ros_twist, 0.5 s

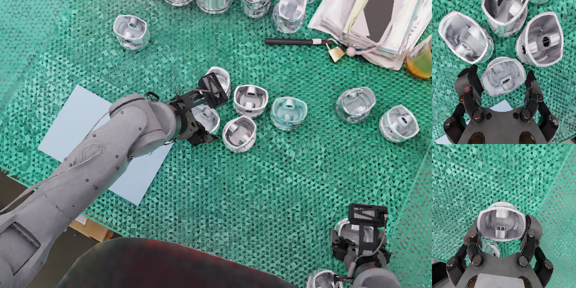R 298 -276 54, 51 13 -85, 24 -97 0, 86. L 435 114 33, 41 -37 -84, -67 -74 0, 91. Camera 203 3 1075, 18 6 -98, 34 -94 0

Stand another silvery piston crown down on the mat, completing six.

right_twist: {linear: {x: 0.111, y: 0.197, z: 0.056}, angular: {x: 0.01, y: -0.01, z: 0.41}}
right_gripper: {position: 0.046}
left_twist: {linear: {x: -0.078, y: 0.187, z: 0.086}, angular: {x: 0.00, y: 0.08, z: 0.26}}
left_gripper: {position: 0.034}
